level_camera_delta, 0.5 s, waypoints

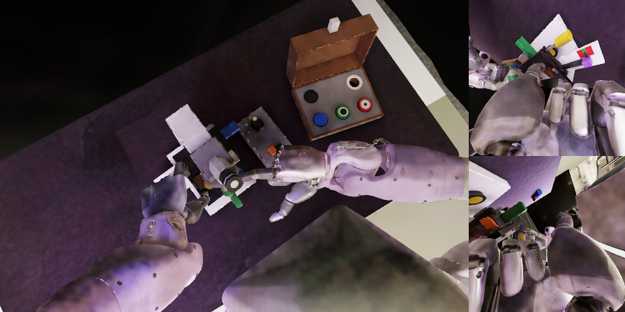R 51 797 71, -68 50 -53, 69 20 -70, 88, tips -68 -43 199, -68 -145 199, -28 -76 100, -9 -79 93, 10 -87 83. L -90 806 98, 25 95 18, -64 2 77, 49, tips -55 67 199, -53 125 199, -23 75 103, -3 77 97, 16 85 87. Camera 952, 0 98 20, 100 0 0

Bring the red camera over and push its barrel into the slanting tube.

R500500500500499500502t500499500i501501500m500500500 L492482494500499500503t500501500i500499500
